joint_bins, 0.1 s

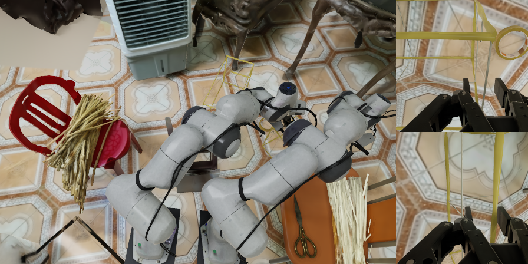R joints -51 59 1 -63 -1 101 -84, 428 -661 217, -22 26 -94, -51 79 34, 37. L joints -36 61 -14 -69 11 145 6, 566 -454 217, 13 -26 -96, 84 54 -3, 37. Camera -155 -40 1311, 49 3 -87, 8 -100 1

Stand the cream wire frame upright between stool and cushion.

128 128 128 127 128 128 128 107 128 128 128 127 128 128 128 108
